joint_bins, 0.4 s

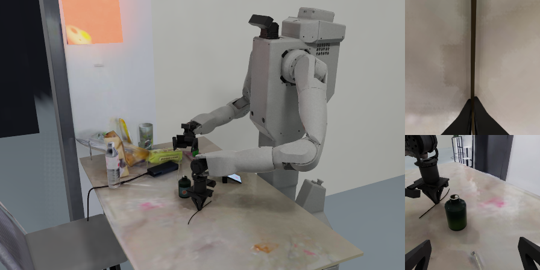R joints 5 -37 20 105 -26 -3 35, 501 -102 162, 49 85 -17, 87 -50 0, 87. L joints 30 44 -55 -89 -44 -16 76, 532 235 12, 1 0 -100, -60 80 0, 3. Camera 1059 1694 926, -33 -88 -34, -94 35 0

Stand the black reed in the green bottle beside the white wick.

128 128 128 128 128 128 128 250 129 132 137 116 148 132 137 0
